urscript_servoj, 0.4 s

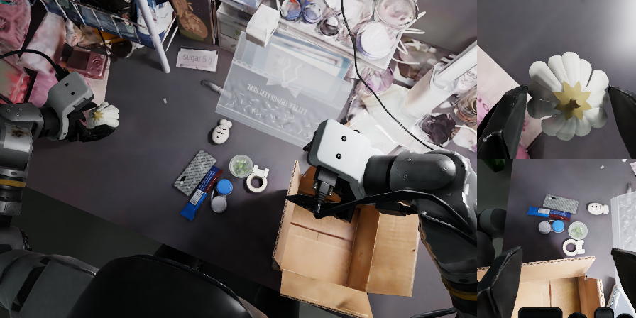R joints -67 -67 30 -22 53 57 66, 235 -51 239, -4 68 -73, 100 1 -4, 68. L joints 4 59 22 2 -12 42 -63, 247 321 59, 53 -31 -79, -47 -88 2, 58. Camera 99 -14 727, 24 10 -97, 37 -93 0
servoj([-1.1630, -1.1647, 0.5197, -0.3833, 0.9177, 0.9876, 1.1539]) # right
rq_move(45) # right
servoj([0.0698, 1.0218, 0.3778, 0.0280, -0.2157, 0.7252, -1.0934]) # left
rq_move(75) # left

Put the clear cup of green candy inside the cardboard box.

servoj([-1.5499, -0.5488, 1.0689, -0.0632, 0.5857, 1.0975, 1.0719]) # right
rq_move(46) # right
servoj([-0.0925, 1.1408, 0.4447, 0.5189, -0.1833, 0.6620, -1.0990]) # left
rq_move(113) # left
